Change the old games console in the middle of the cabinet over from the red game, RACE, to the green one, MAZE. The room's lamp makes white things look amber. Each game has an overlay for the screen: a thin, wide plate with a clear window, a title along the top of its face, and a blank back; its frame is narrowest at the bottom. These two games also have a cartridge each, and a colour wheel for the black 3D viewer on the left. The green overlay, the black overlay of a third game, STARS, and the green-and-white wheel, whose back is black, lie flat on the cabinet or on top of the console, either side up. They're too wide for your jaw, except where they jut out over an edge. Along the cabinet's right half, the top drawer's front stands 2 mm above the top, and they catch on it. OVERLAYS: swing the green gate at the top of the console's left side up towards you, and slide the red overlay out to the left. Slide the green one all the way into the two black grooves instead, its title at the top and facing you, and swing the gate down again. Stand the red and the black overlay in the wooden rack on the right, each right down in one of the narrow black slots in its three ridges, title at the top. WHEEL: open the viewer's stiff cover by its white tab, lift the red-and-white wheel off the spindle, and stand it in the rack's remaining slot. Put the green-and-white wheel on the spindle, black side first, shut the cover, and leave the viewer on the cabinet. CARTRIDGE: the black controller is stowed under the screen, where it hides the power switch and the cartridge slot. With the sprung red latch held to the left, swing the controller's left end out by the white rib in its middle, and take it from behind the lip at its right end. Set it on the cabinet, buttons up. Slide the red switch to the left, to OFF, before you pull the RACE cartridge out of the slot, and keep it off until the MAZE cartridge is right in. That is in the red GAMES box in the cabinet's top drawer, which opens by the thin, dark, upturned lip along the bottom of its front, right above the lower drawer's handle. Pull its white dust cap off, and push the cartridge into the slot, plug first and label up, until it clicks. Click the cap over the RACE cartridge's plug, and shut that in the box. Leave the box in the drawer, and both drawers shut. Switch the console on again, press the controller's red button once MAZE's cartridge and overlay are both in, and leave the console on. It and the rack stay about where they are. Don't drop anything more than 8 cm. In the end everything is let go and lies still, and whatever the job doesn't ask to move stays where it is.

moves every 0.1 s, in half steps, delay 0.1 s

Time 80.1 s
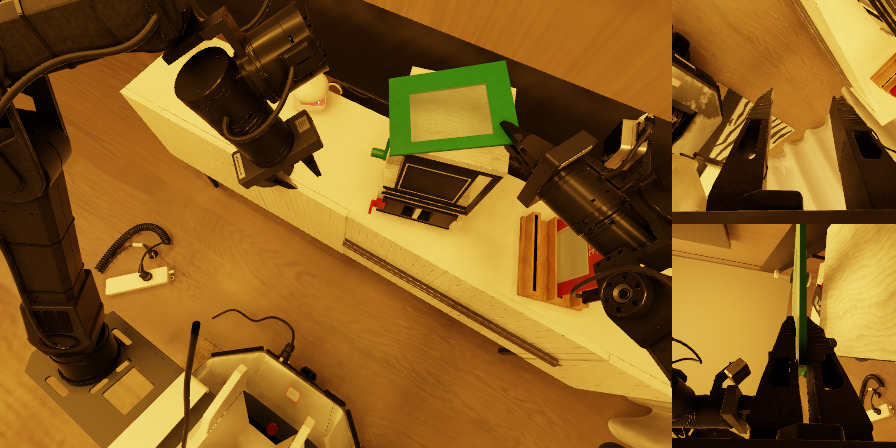C567 R551581316452512587526597501004 L490595304536593502587465535033

R420486469512484482497 L508476473489478495500
R421494468512486482497 L508474473489476495500
R428496471511488483497 L510478475492480496500
R430506470511486481497 L507488486498492497500
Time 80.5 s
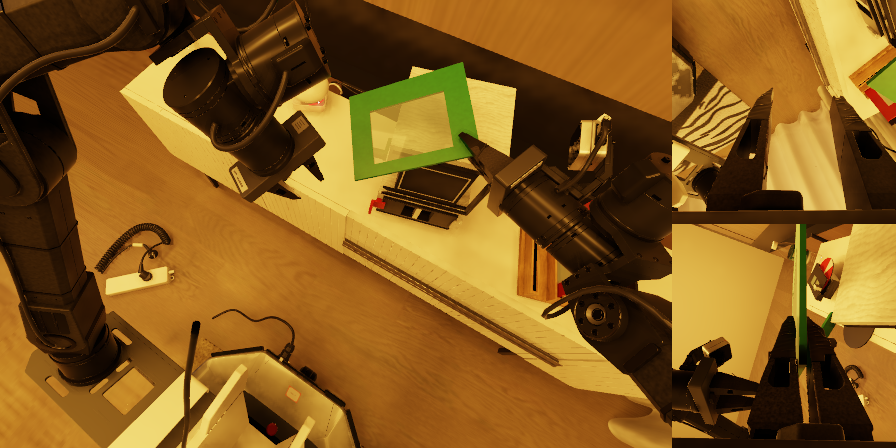C567 R536581310446514583540591511004 L492591299538592502578466553033

R430514470512486475497 L504494495
R446512476508490483497
R447518478509490482497
R444528477515490471497
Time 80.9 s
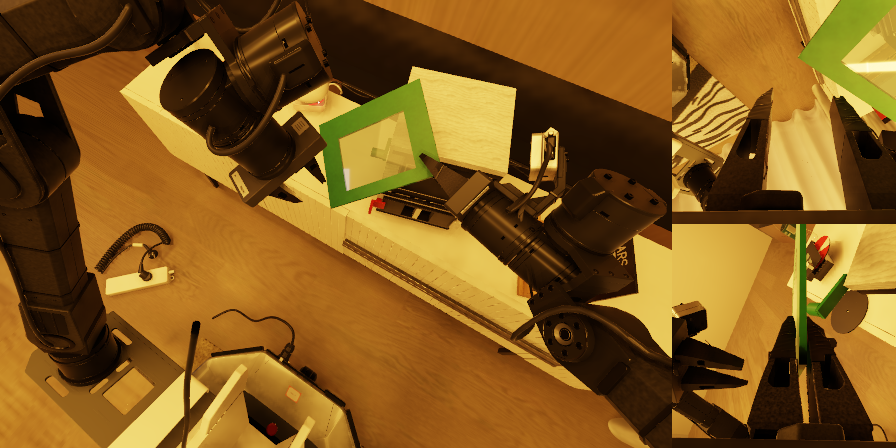C567 R526585306443517581554581521004 L492590298539592502577466554033

R440538475513488470497
R440546475511488469497
R450544478512488468497
R455538479513488470497
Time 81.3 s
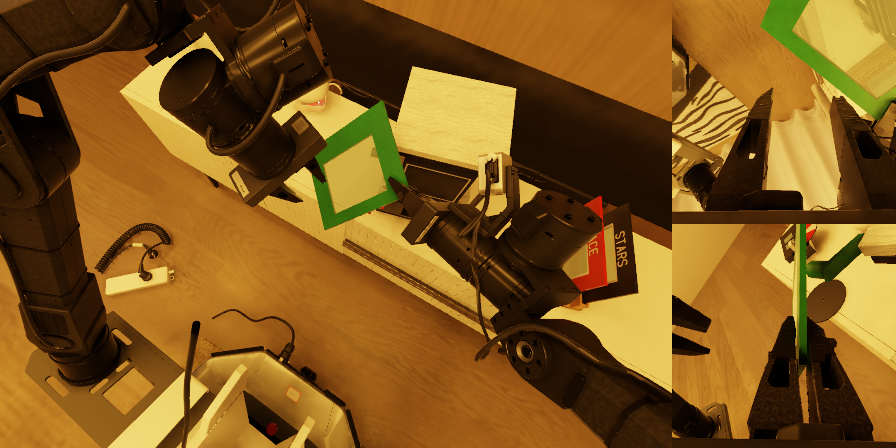C567 R516594302443524579571563532004 L492590298539592503577466553033

R463536481513492470497
R465534480513492470497
R468530480515490468497
R471526481515490468497
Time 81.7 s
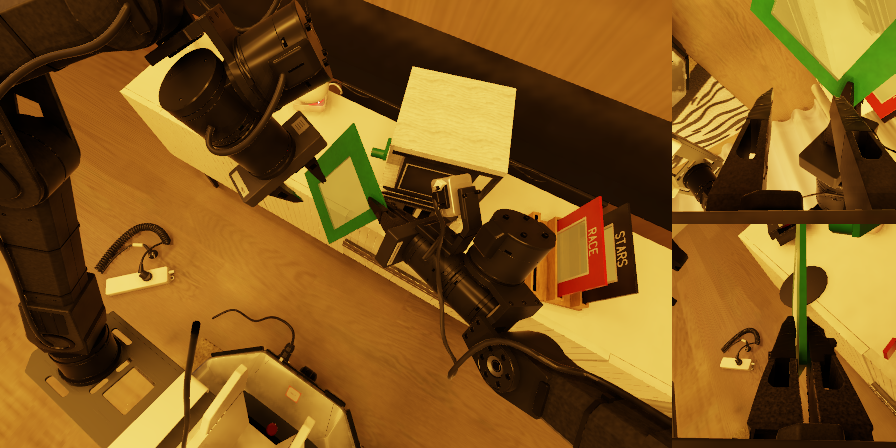C567 R511601298445529578581540542004 L492590298539592503577466553033

R477518479516492470497
R478514478517492472497
R481508479518492469497
R484504479518494469497
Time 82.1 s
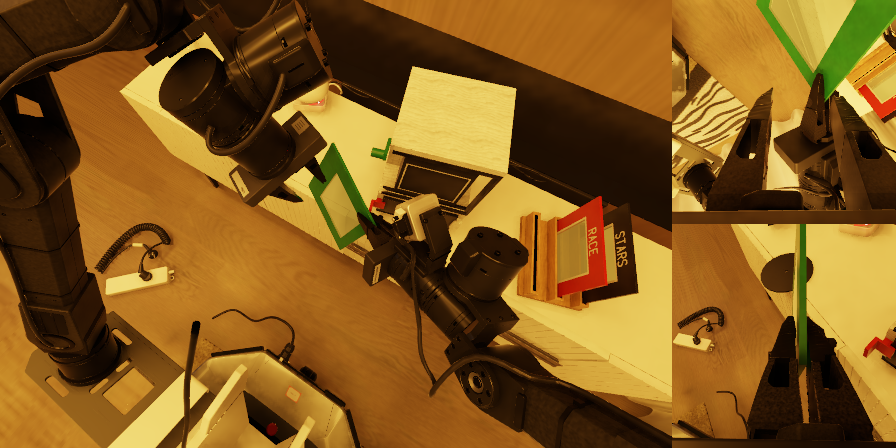C567 R509606295449533579586514549004 L492590298539592503577466553033

R486500478519494471497
R487498477521492470497
R490494478518492473497
R491492479516494477497
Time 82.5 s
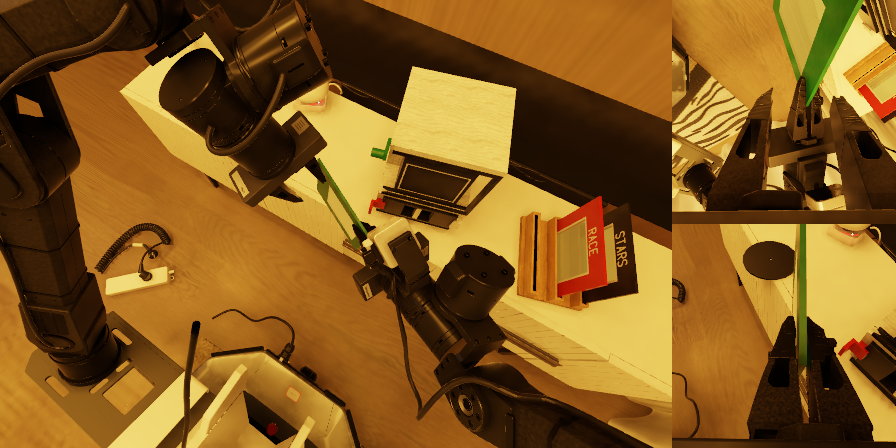C567 R507607291453534581584488553004 L492590298539592503577466553033

R493490483514496481497
R493490483513496484497
R493490483514496481497
R495490484514496481497
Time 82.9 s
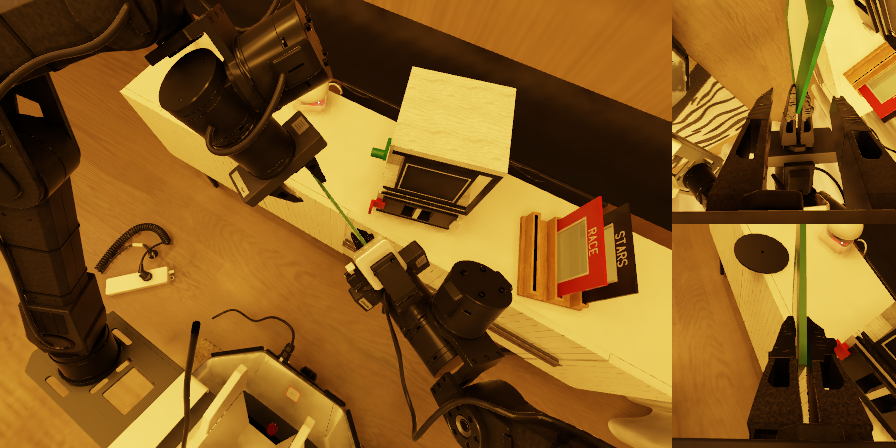C567 R507606289456534583579471553004 L492590298539592503577466553033

R495490489508496490497
R496492493
R496494498
R496496498
